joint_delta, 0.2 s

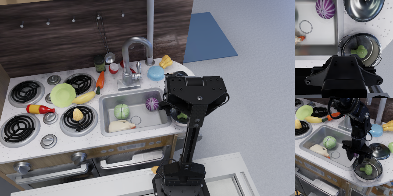R joints -10 6 38 -1 46 -9, 253 -46 59, -1 -4 -100, 2 -100 4, 24. Camera -181 122 711, 61 -11 -79, -18 -98 0

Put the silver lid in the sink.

R490539442501513476501
